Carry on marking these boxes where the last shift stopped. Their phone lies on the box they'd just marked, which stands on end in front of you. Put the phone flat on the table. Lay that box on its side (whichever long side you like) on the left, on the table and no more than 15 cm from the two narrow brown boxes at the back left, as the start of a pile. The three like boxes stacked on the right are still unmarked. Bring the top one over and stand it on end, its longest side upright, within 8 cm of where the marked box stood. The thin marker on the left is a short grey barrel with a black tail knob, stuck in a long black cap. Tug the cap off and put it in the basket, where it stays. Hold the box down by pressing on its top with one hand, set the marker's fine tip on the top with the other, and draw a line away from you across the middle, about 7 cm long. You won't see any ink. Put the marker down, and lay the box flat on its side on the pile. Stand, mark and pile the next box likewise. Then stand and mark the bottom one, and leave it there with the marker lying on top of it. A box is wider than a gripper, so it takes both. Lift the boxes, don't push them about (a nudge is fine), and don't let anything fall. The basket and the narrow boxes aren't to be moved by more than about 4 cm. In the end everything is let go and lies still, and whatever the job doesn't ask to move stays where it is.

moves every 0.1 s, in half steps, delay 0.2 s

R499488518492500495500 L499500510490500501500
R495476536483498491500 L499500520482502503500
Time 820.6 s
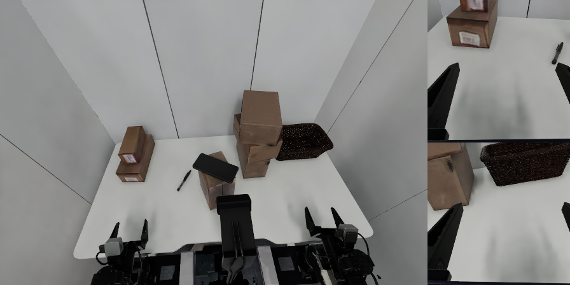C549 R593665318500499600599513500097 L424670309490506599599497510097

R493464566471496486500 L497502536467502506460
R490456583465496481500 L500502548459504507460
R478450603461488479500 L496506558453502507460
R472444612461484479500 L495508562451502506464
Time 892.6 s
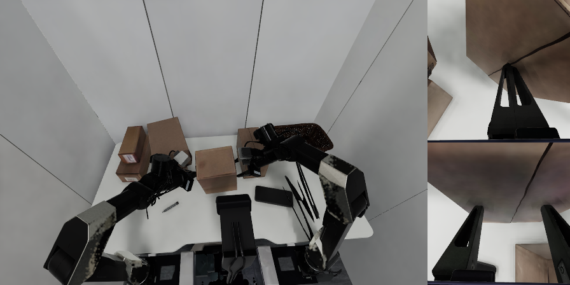C549 R518656350428569503493489599057 L483660347568555550567484427000

R473538484492496505500 L515528485502510494500
R477526490498494506500 L519516491503510492500
R481516493499494508500 L521508494503510492500
R481512493501494508500 L521504492502510494500
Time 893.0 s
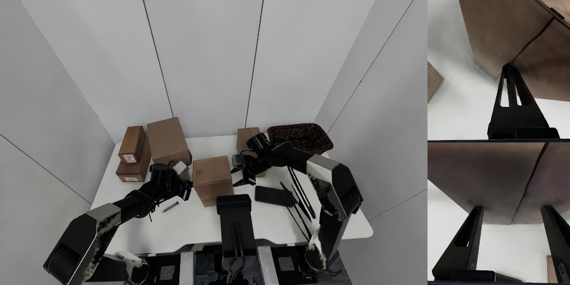C549 R516666347429570496493498600057 L481670345567557548566482427000

R479506492502494506500 L519498491500510494500
R478502494502494504500 L519498491498508496500
R478502494500494504500 L519498491498508496500
R478502494500494504500 L519496491500510496500
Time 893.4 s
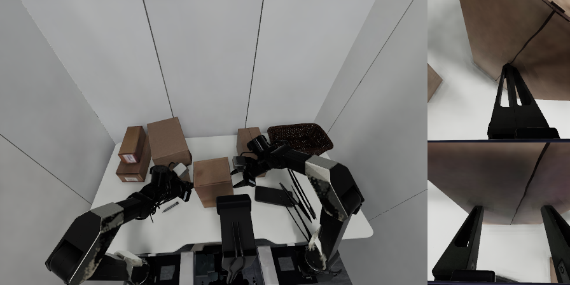C549 R517667347428569497494499600057 L481670345568555548566482427000

R478502494500494504500 L519496491500510496500
R478502494502494504500 L519496491498508496500
R478502494502494504500 L519496491498508496500
R479502492500494504500 L519496491500510496500
R494508498500498502500 L500500494498504498500
R510516503498500498500 L484502499496500500500
R526506504 L468496494
R538494503 L457490489498498502500
R536464503498512502500 L445500484497500514500
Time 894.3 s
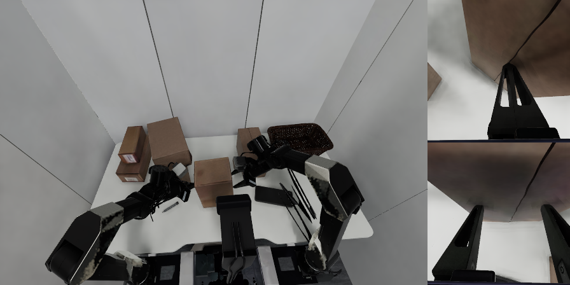C549 R519669347429570495493499600057 L478671344569557546565481426000

R530438504502522506500 L437516479494506524500
R516404503505536508460 L426540470487510539528
R508386503505546510460 L418558466484512551528
R484394497509540513460 L418562472480514555519
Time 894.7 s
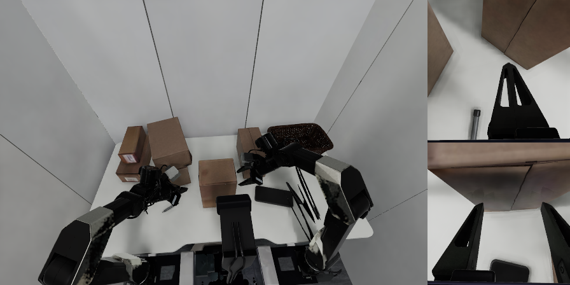C549 R525656349427568509514501599034 L465677338557573538562492422016

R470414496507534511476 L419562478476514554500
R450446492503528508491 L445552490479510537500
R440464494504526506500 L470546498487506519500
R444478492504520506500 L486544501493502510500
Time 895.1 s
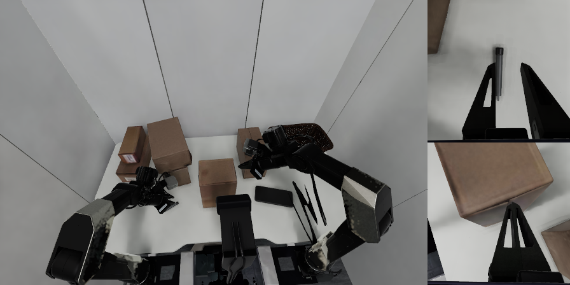C549 R519641349429563531540499592000 L451688334534591523555501417027

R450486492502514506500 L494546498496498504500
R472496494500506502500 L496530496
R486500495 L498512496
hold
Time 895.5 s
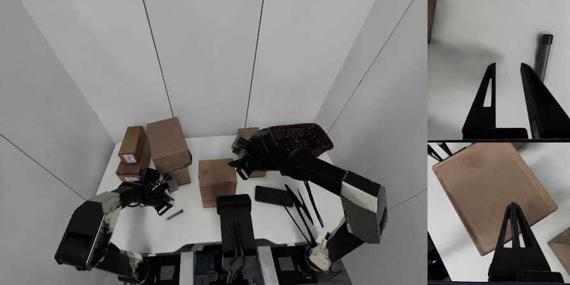C549 R511639347430561537547500588000 L450694334532592521555500416027

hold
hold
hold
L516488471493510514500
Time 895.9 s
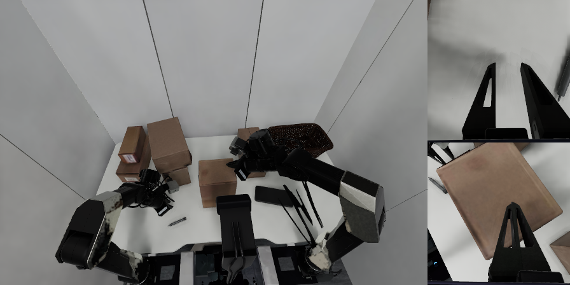C549 R511639348430561538547499588000 L450694334531593521555500416027

L537476441486520525500
L547482435486526525500
L542496445490524521500
L529512458491518517500
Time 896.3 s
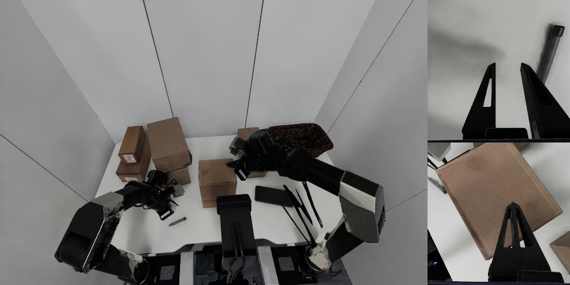C549 R511639348430561538547500588000 L455692325520597511547501412027

L520520469493514514500
L509514485495506508500
L505506492
hold
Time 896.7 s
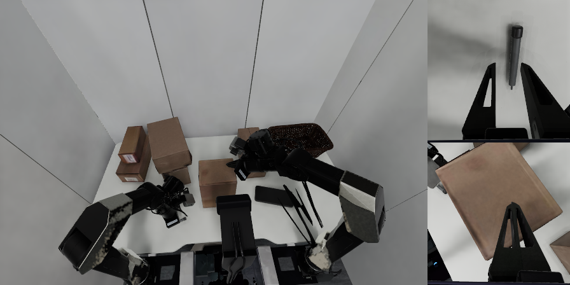C549 R511639348430561538547500588000 L459694319511599505539501408027

hold
hold
L500516496
L499532490
L497534490
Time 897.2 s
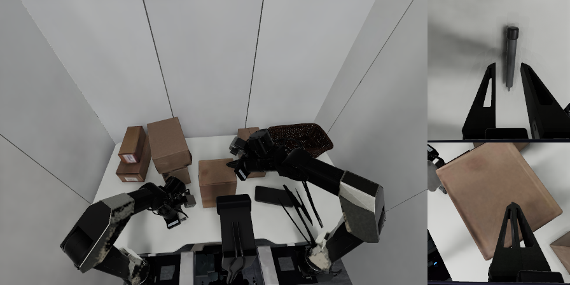C549 R511639348430561538547500588000 L459696319511599506539501408027

L497528492
L500514498500500500473
L498506496500500500473
L500500498500500500486
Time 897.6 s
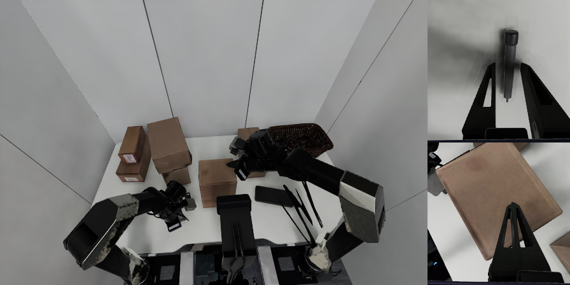C549 R511639348430561538547500588000 L459700317511599505539500408014

L500500498500500500492
L500500500500500500492
L500500500500500500492
R502508502 L502476500500500498492
R502516504 L504452500502500494492
R504522504 L528412504516498469492
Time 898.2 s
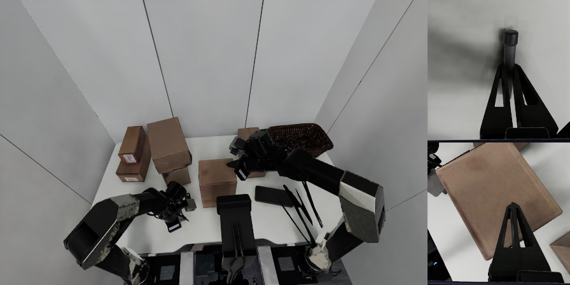C549 R511639348430560538547499588000 L459700317510599504539500408009

R506524504 L548386502526496444492
R506520504 L558372504535496434492
R504516500 L562372507537498435492
R502510498 L571370515533500436492
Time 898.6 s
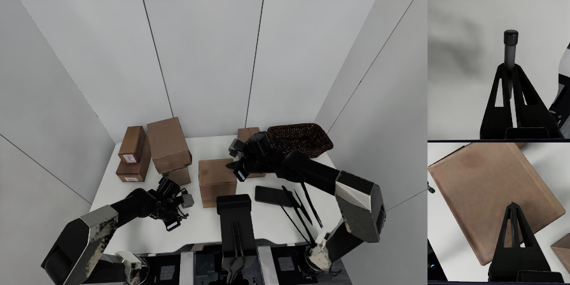C549 R511644349431561538548500588000 L469679317544588519541499409009

R504510498 L575370520529500440492
R502510500 L577372522526502442492
R502510500 L577372520526504444492
R502508500 L574380526526504444492
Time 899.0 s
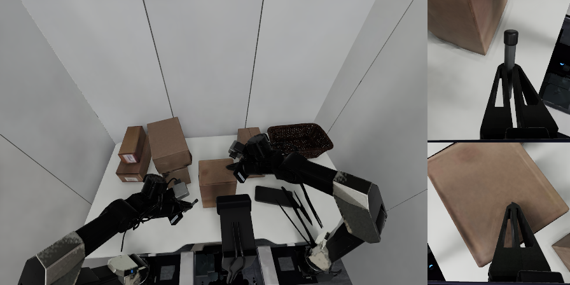C549 R511645349431561538548500588000 L482657321572562532542498409009

R502508498 L574388532526506444492
R506520496496500498500 L565424545522506453492
R508534495492500493500 L560458557517504463492
R510540495491500489500 L549492564512502471492
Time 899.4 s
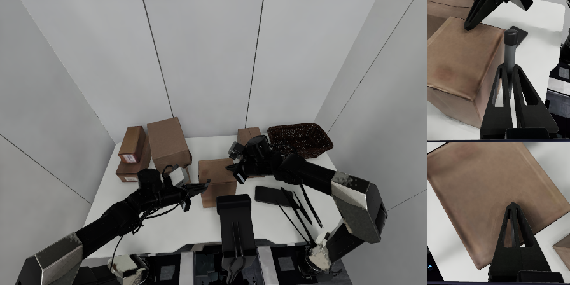C549 R511648349431562538548500588000 L498632329591518538538499408009

R513548491489500487500 L543510563510504475492
R511548491487500487500 L527532546505502484492
R511546491487498487500 L514548529502500494492
R511544491489498487500 L505544512
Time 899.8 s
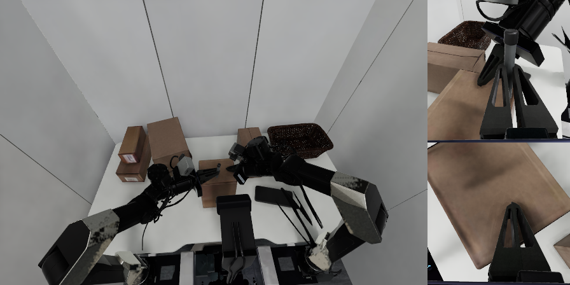C549 R511648349431561538548500588000 L505632338593501537537500407009

R511544491489500487500 L502534506
R511544491489500487500 L500528502496500502492
R511544489487500487500 L500526502
R511544491489500487500 L500516502
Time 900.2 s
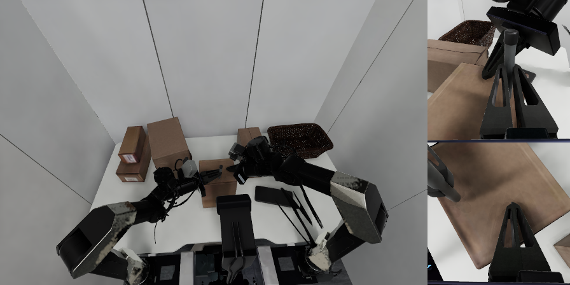C549 R511648349431561538548500588000 L505639339593501537537500407009

R511544491489498487500 L500512502
R511544491489500487500 L500512502
R511544491489500487500 L500512502
R511544491489498487500 L500512502
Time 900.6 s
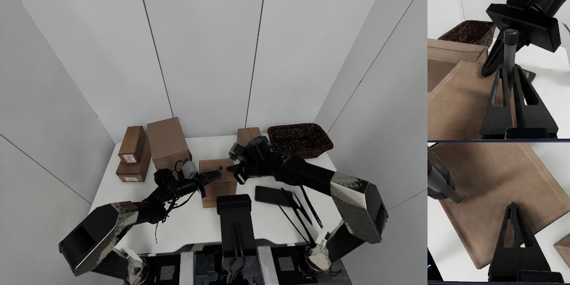C549 R511648349431562538548500588000 L505639339593499536536500407009

R511544491489500487500 L500512502
R511544491489500487500 L500512502
R511542491489500487500 L500512502
R511542491489500487500 L500512502
R511542491489500487500 L500510502
R511542491489500487500 L500510502
R511542491489498487500 L499510508
R511542491489498487500 L499508514
R511542491489500487500 L498508528
R511542491489500487500 L497508544
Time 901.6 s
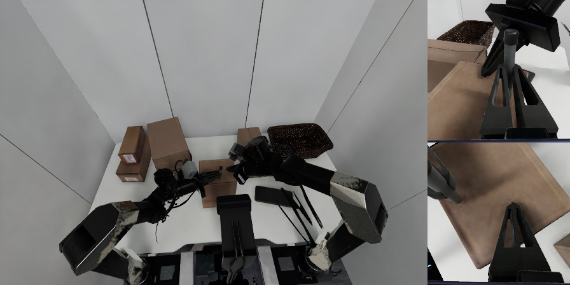C549 R511648349431562538548500588000 L505639339594499535535500406009

R511542491489500487500 L496510556496496504492
R511542489489498487500 L495510562498496504492
R511544489489498487500 L495510562
R511544489487500487500 L495510562
